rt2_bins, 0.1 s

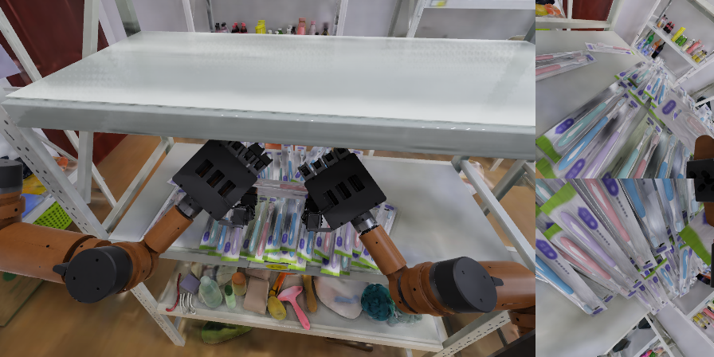R 568 -175 136, 62 -8 -78, -76 18 -62, 0, tips -99 -83 139, -95 -107 134, -45 -73 87, -37 -90 43, -18 -109 36. L 572 -16 181, 63 -24 -74, 71 -20 67, 46, tips -98 75 148, -99 121 153, -76 139 149, -36 90 43, -18 109 35. Base. Head -6 42. Camera 94 -6 605, 74 -7 -67, -10 -99 -1

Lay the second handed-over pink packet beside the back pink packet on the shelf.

0 128 128 128 128 128 128 255 128 128 128 128 128 128 128 128 128 128 128 128 128 128 128 130 127 126 128 128 128 180 128 128 128 128 128 128 128 128 128 128 128 128 128 128 128 128 128 128 128 128
